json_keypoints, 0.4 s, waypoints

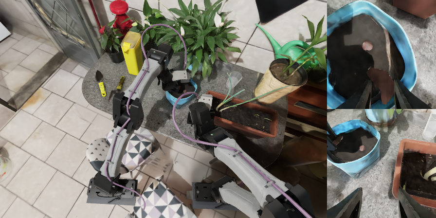R 331 -138 181, 81 -9 -58, -11 -99 1, 42. L 467 -36 138, 1 -49 -87, -100 -9 4, 26. Camera -15 14 832, 46 1 -89, 4 -100 1
{"right": {"points": [234.1, -127.2, 250.4, 334.6, -107.2, 180.6, 327.9, -169.2, 181.2]}, "left": {"points": [466.4, 22.5, 242.2, 444.7, -38.3, 138.4, 490.2, -34.3, 136.7]}}

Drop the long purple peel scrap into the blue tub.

{"right": {"points": [234.0, -127.2, 250.2, 334.4, -107.6, 180.4, 327.9, -168.9, 180.9]}, "left": {"points": [471.9, 19.3, 242.9, 459.6, -47.0, 141.7, 498.7, -42.0, 141.4]}}
